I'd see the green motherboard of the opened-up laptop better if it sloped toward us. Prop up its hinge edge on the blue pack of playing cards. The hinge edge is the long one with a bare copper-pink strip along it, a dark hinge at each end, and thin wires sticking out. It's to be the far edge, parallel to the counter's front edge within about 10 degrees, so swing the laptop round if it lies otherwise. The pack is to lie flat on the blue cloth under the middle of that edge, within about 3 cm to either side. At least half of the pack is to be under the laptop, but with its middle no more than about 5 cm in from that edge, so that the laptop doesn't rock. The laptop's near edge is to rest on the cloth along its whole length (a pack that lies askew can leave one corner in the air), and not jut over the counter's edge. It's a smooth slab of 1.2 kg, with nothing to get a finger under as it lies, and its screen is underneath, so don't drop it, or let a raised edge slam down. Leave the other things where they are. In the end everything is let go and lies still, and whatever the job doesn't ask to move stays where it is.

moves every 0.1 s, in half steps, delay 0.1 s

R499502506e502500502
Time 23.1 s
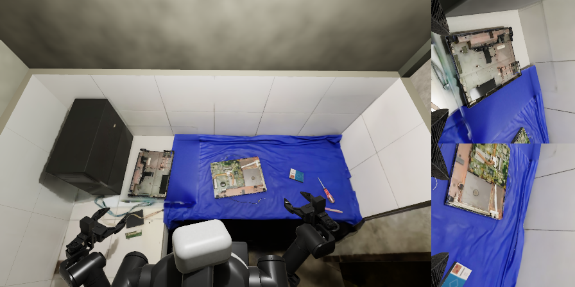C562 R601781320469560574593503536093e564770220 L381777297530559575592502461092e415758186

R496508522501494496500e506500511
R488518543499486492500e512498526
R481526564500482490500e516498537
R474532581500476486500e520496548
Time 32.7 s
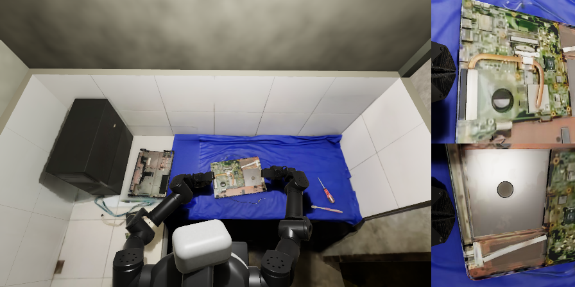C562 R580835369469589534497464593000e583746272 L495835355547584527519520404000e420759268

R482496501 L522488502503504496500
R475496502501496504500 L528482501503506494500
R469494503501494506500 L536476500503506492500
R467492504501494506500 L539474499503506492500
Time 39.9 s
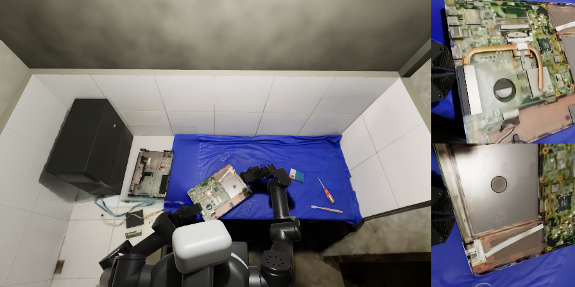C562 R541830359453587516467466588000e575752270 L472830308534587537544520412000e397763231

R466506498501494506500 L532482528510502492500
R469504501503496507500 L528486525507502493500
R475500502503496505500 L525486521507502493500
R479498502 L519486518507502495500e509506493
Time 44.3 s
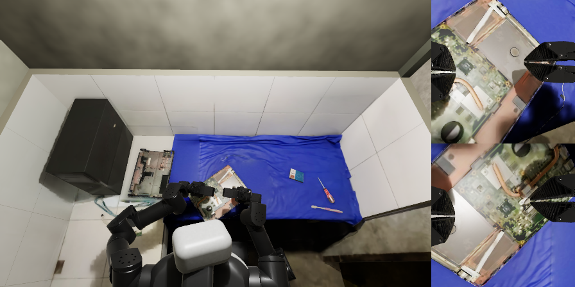C562 R526818330470589536522470593000e568770227 L496817332549586514482525405000e402752268

R497500481502506502500 L504496525502508502500
R499500482502506502500 L501496527502508500500
R502500478500512502500 L499498530504512503500
R501502474499514504500 L495500538503512505500
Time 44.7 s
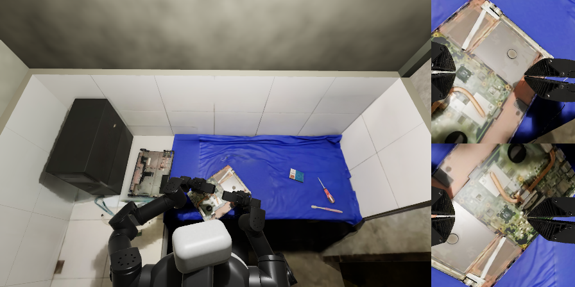C562 R526818326471588537527470591000e568769223 L496817336548587511475525406000e403750272

R499502473499512504500e508496477 L497498538504514503500
R501504474499512504500e514494480 L498498536504514503500
R499500484500506502500 L497498528504508503500
R499502482500506502500 L495498528504508503500
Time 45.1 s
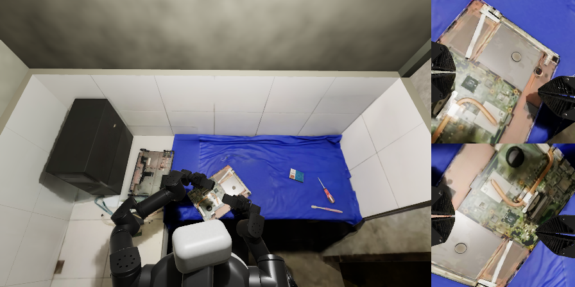C562 R526820321473588539536472589000e568769217 L496818342547588507466526410000e406748276

R503500484500508502500 L491502529504510503500
R501502480499508504500 L488502536504508503500
R503500482499510504500e511494484 L488502532504508503500
R506502479499510504500e513494486 L490500533504510503500
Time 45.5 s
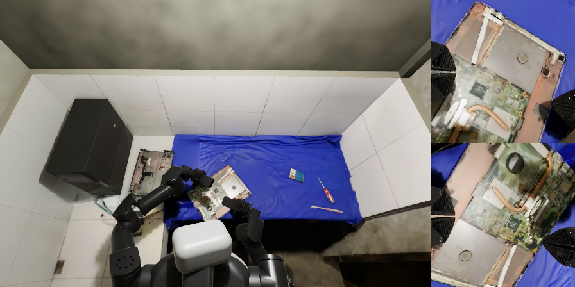C562 R526820317474588540542473587000e567769213 L494820346546589505459526412000e408745279

R501500482500508502500 L490500533502510502500
R501502480498508502500 L490500533502508502500
R500498490 L492498523504504503500
R503498492502504502500 L493498519504504503500
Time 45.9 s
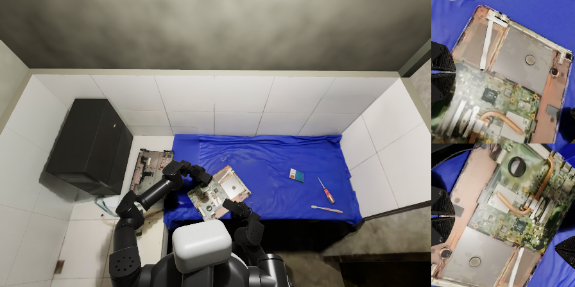C562 R526821313475588541548475584000e568768210 L492821351545589503454526415000e411743283

R504498490502506502500e514494492 L493498519504506503500
R504500489499506504500e517494495 L490498525
R502500490500504502500 L490498523502504502500
R503500492 L491498519
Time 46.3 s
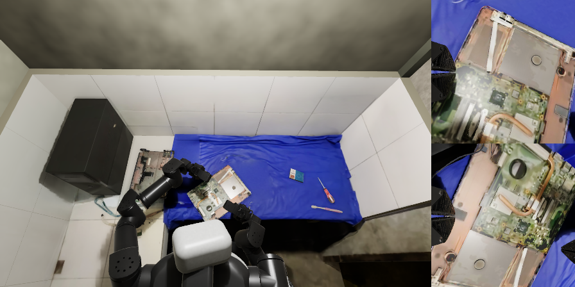C562 R527822311475587542552476582000e569767208 L490821354544590502450526417000e413742284

R503498492500504502500 L493498517504504501500
R503498494 L495498515
R503498496500504502500 L495496515502502500500
R503498496 L495496515502502500500
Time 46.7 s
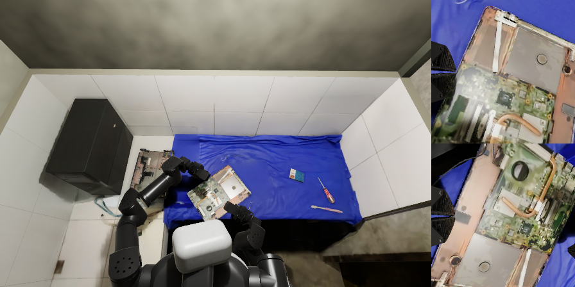C562 R527822309475588541554477581000e569767206 L489822356543590502448526419000e414741286

R503496496500504500500e514496502 L495496515502504502500
R505498497e516496503 L496496513
R500496500502500502500 L498494514
R500496500 L496496511
